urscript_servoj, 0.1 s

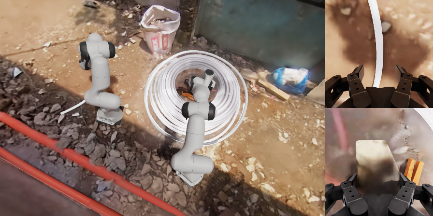R joints -46 64 -13 -74 17 136 43, 683 -120 76, 0 -1 -100, -97 -24 0, 69. L joints 84 35 34 -129 -36 150 14, 241 811 142, -6 -3 -100, 44 -90 0, 58. Camera -160 -254 1614, 29 20 -93, 58 -81 0
servoj([-0.7973, 1.1231, -0.2295, -1.2945, 0.2920, 2.3769, 0.7493]) # right
rq_move(49) # right
servoj([1.4677, 0.6038, 0.6000, -2.2588, -0.6308, 2.6237, 0.2450]) # left
rq_move(81) # left

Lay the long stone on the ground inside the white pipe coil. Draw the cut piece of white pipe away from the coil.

servoj([-0.8102, 1.1678, -0.2191, -1.2555, 0.2964, 2.3882, 0.7448]) # right
rq_move(168) # right
rq_move(80) # left
